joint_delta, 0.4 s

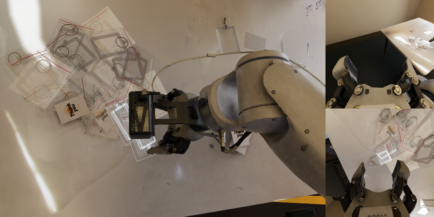R joints 24 -31 -38 -99 -1 -49 53, 389 -229 40, -7 38 -92, 99 -7 -11, 81. L joints 100 -57 -151 -122 0 -31 -81, 355 434 306, 88 -40 -26, -41 -91 1, 126. Camera 298 2 708, 18 -35 -92, -6 -94 35

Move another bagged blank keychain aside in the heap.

R638363287504186417106501
